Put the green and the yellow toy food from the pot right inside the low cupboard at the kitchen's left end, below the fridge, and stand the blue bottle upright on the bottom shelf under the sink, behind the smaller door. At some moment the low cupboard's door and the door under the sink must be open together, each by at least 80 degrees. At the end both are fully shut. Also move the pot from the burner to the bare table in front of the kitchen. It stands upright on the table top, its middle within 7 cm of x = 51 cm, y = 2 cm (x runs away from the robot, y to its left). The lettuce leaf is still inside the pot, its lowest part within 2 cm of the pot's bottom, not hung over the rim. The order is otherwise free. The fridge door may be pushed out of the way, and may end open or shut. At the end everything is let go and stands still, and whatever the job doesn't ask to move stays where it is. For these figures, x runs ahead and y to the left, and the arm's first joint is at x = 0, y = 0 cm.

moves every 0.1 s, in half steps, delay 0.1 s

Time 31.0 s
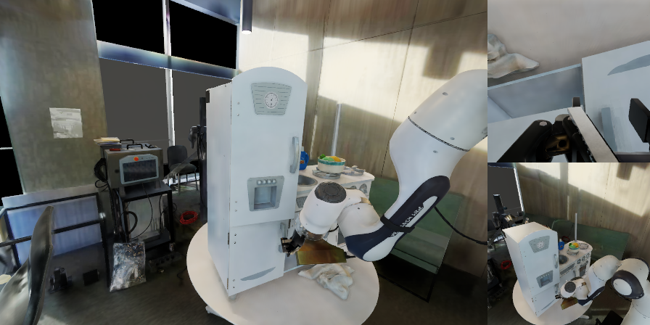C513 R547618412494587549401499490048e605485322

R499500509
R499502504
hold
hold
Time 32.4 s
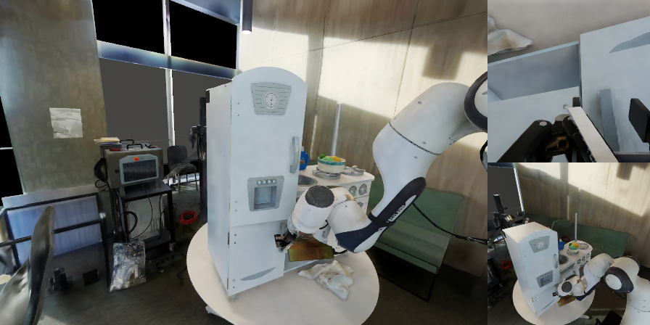C513 R543622426494583555401501488048e604491333

R485522530
R492510513
R496502506
R499498503500500500460
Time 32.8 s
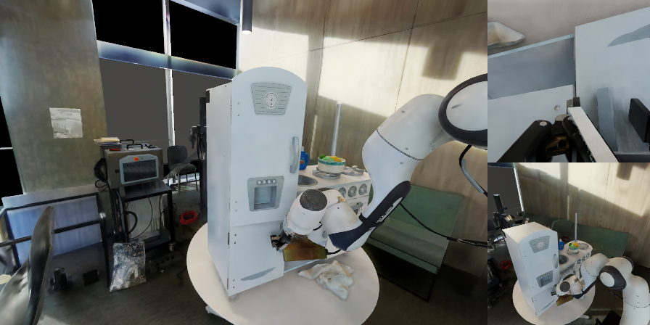C513 R541625430493583556401500487048e603494339

R500498500500500500460
R502500499500500500460
R502500499500500500466
R501500497498500501476
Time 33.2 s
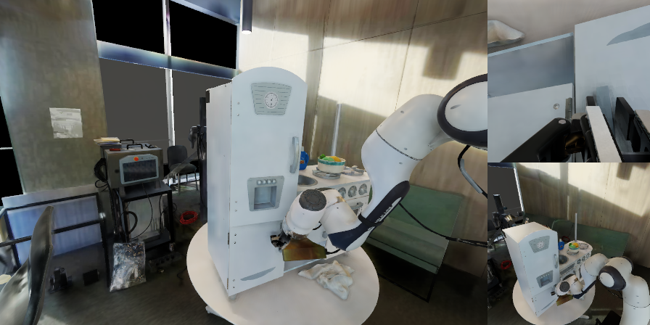C513 R541625430493583556401500488018e602494339

R501498497500500500482
R506498475500506500482
R509498453500512500482
R514498409499524498490
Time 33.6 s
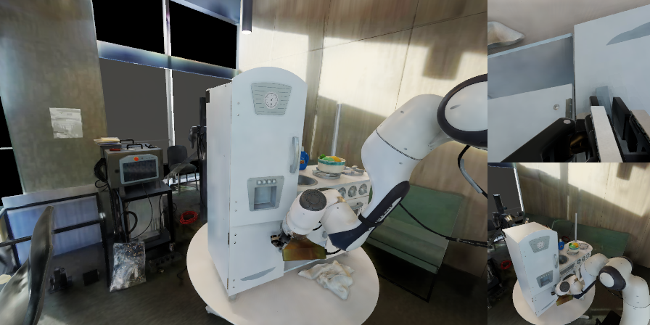C513 R541625429493583556401499490018e602493337

R518498372499532496490
R509498339499538496490
R497498317497542497490
R476498310497542499490
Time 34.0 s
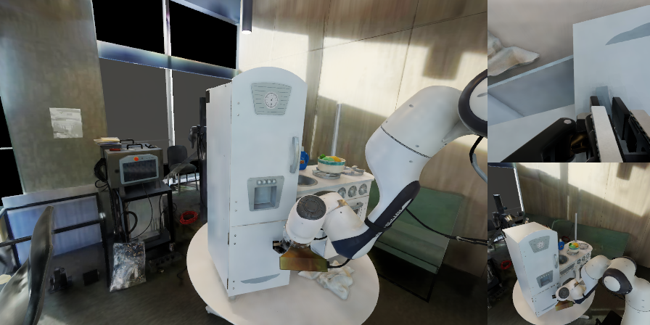C513 R544625415505582556400499510017e600489329

R459498309497540499490
R437498319497538499490
R420498333498538501485
R403498351496538501486
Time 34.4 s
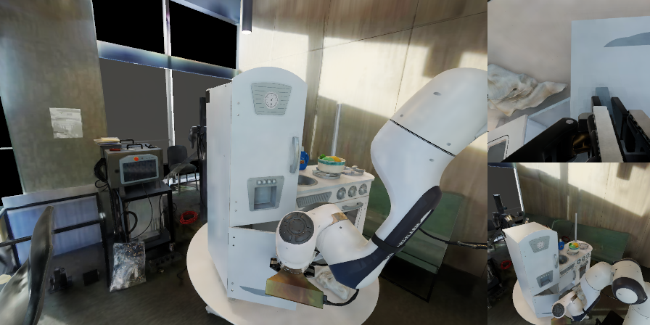C513 R538625389519582554406501533014e596486318

R395498369497538503487
R385498389496540501486
R374498401496542499486
R365498413496540499490
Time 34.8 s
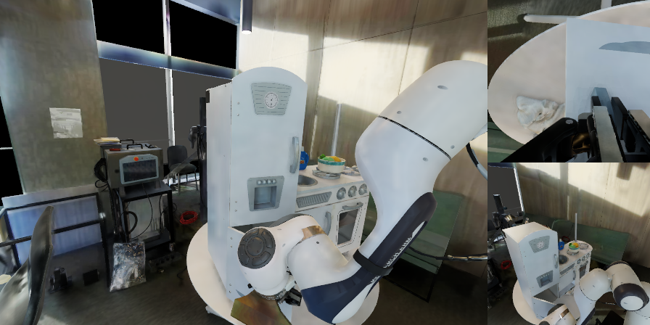C513 R525625371530582549415499553015e589488318

R358498423496536499490
R373500442496528501490
R390500457494520502490
R421500474494512502490
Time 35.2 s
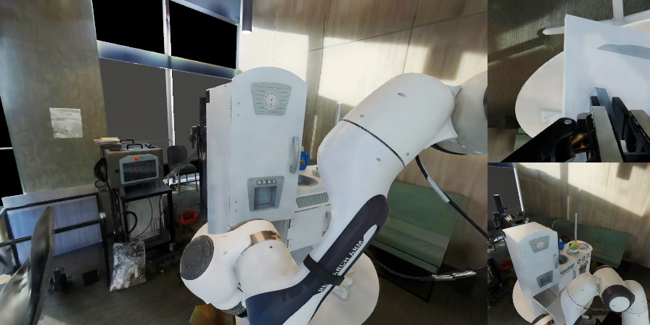C513 R510625361539581543426500567017e579494323

R447500486494506502490
R461500492495500504519
R469500496495498504519
R472500497495496504519
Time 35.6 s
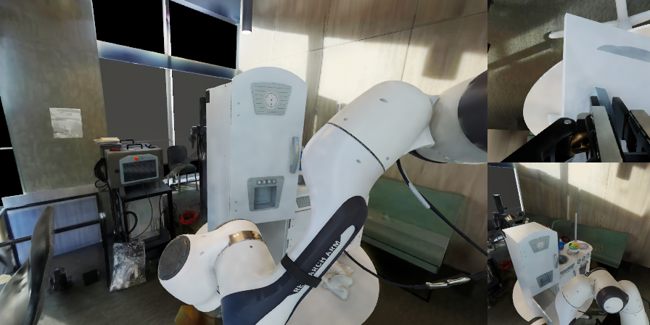C513 R506624360540582542428499570026e575497324

R480502496494496502510
R490506495494496500500
R499508496
R502506499
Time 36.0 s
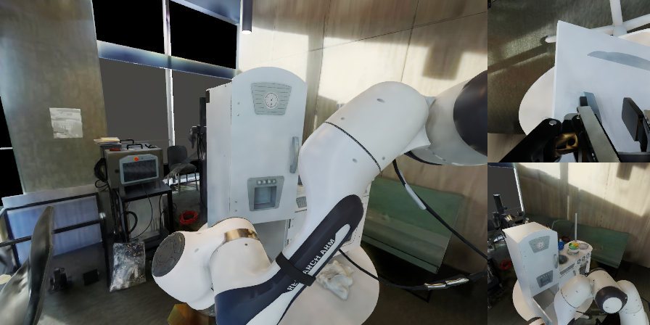C513 R503624360539583541427500569036e574497325

R504502501
hold
hold
hold
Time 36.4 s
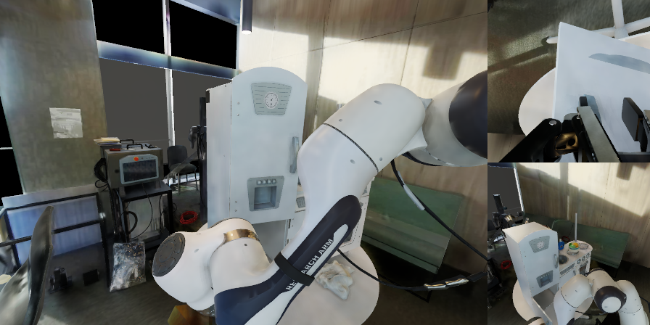C513 R503625360539583540427501568036e574498325

hold
hold
hold
hold
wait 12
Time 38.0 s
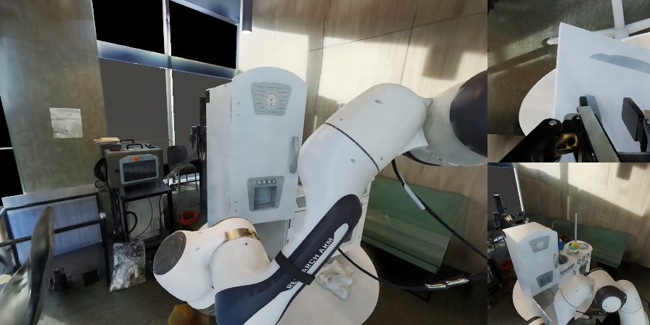C513 R503625360539583540427501569036e575498325

hold
hold
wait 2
R490480491
R481456481
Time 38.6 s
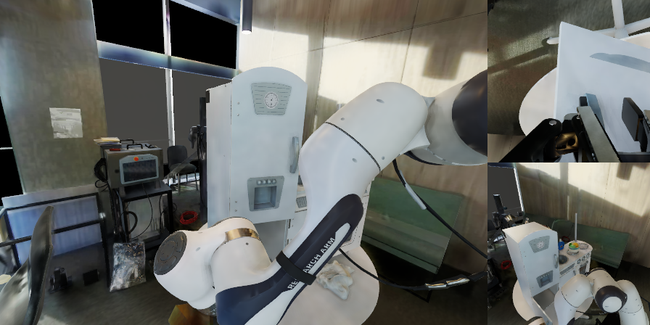C513 R504624359539583540427501569036e575497324

R474408479
R472366480501500502500
R485330499503502501500
R501310516501502502500
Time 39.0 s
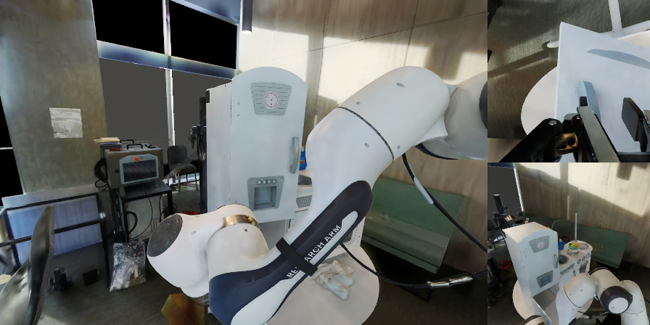C513 R500611357536585539428499569036e580493319

R529310535500504500487
R548318549498504501487
R577340565498504501491
R597360575496504501500
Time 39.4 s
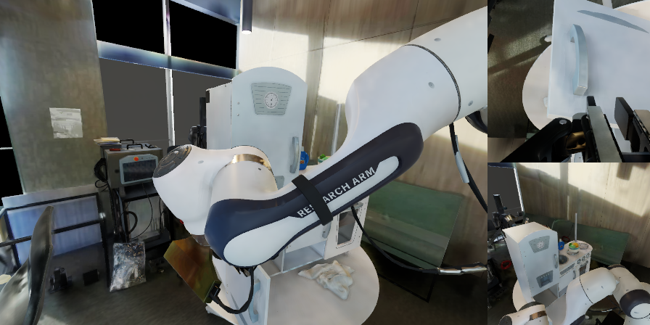C513 R504584363534586538429497570023e591485309

R622386586496504501500
R639406588496504501500
R648420587496504501500
R645428586497502505500
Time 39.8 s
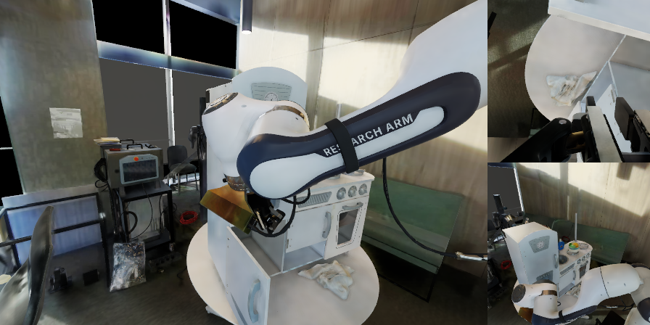C513 R522567378533588535431497572023e602481298

R641430586497502505500
R639430586497502505500
R635430587497502505500
R633432588498502507500
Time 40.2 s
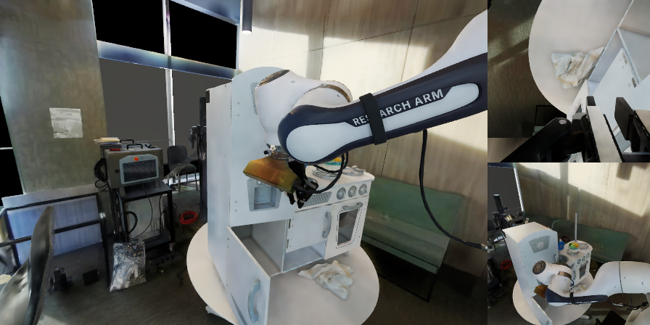C513 R544555392531589534433496574023e611480290

R631432589496500506500
R629432589496500506500
R627434594496502506500
R621434603496502506500
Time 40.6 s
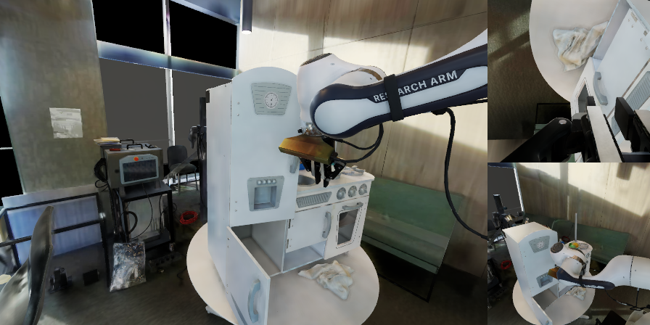C513 R565544405528590533434494575023e616481286

R614440618494502506500
R607448631494502506500
R599464648493502504500
R589480664493504504500
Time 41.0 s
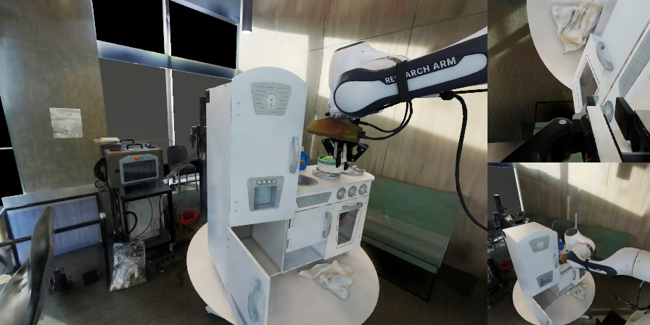C513 R585535420524592532435491575023e616480290

R579496678491504503500
R574506688491504503500
R570510694491504503500
R571510698491504503500
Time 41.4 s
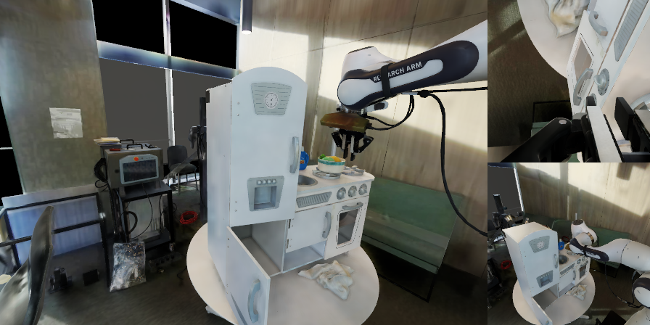C513 R599534442521593530437490577023e614482306

R567510693491502503500
R566510684491502503500
R557512662490502501500
R551512645490502501500
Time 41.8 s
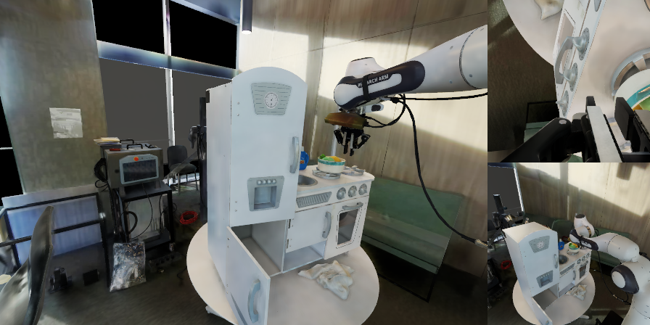C513 R611534467518594529438488578023e612488328

R535510617489502499500
R526510597491502499500
R512510566491502499500
R501512542493502498500
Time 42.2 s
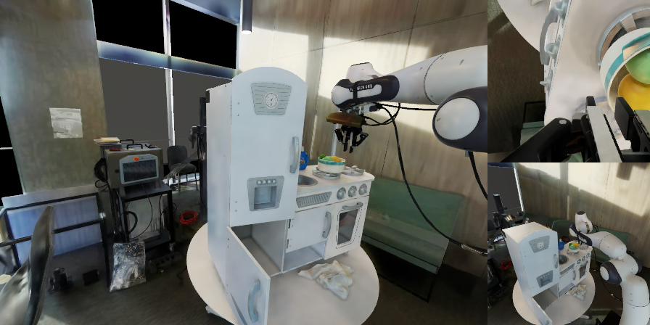C513 R617534480517594528439488578023e611496343

R497512522493500498500
R496512512492500496500
R496512506491500497500
R497514503491502497500
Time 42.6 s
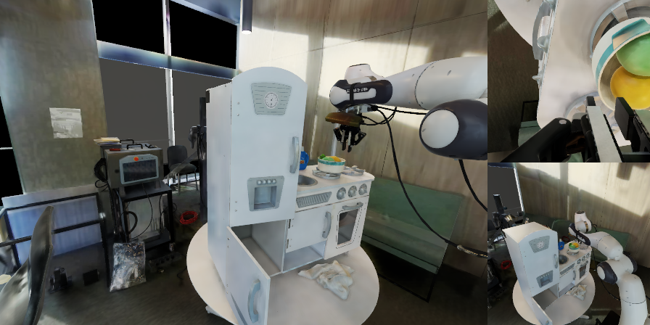C513 R617534482517595527439489578023e611500349

R496510508
R498502511
R497492509
R499484504
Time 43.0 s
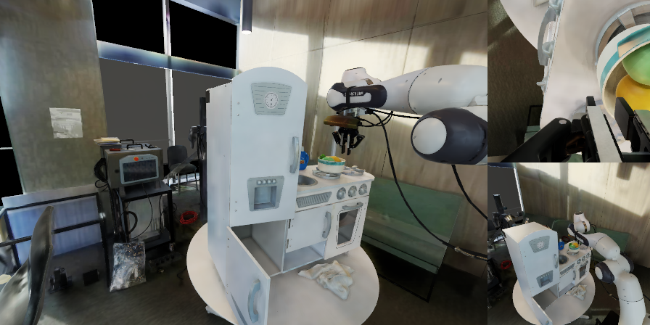C513 R616537483518596523439492579023e610503352

R500484500
R501488496
R501496496
R501502496
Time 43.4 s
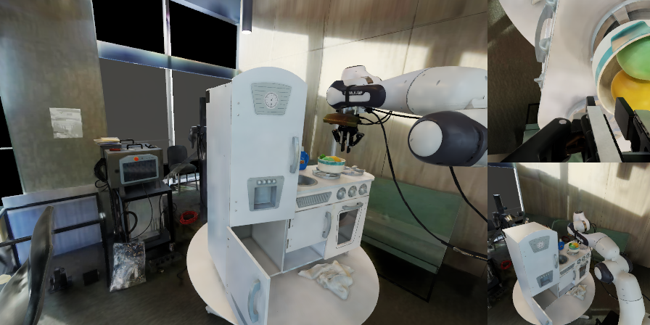C513 R616535484518595524439491579023e610504353

R503504495
R503504495
R503504495
R501504496
R501504496
R501502496
hold
R501498497
